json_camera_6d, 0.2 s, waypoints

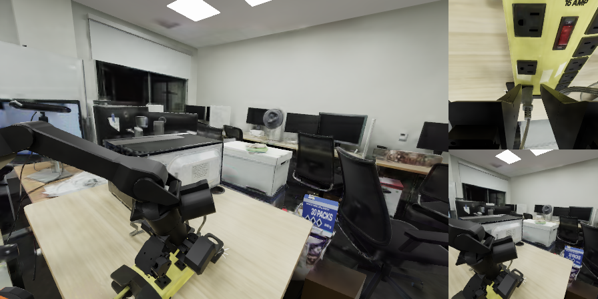R -99 252 453, 12 77 63, -83 -27 49, 26. Camera 431, 7 -97 -24
{"arm": {"position": [-0.099, 0.252, 0.453], "rotation": [-0.548, 0.578, -0.604, -0.828, -0.271, 0.491], "gripper": 0.026}}

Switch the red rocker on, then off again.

{"arm": {"position": [-0.136, 0.253, 0.436], "rotation": [-0.530, 0.579, -0.619, -0.831, -0.209, 0.516], "gripper": 0.000}}
